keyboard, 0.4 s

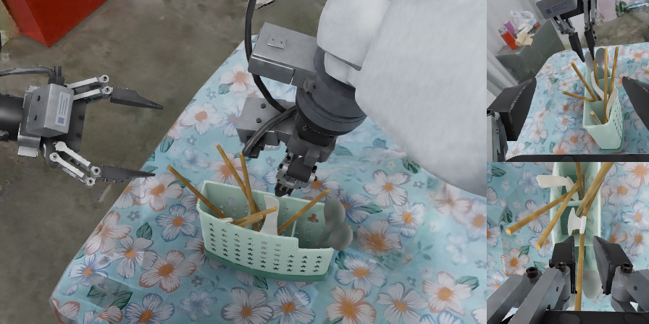R 48 648 402, -21 97 8, 28 -2 96, 19. L -103 566 412, 95 31 4, -9 38 -92, 79. Camera 868, 0 83 56, 100 0 0

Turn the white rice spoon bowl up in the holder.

R> a1 f3 L> x1
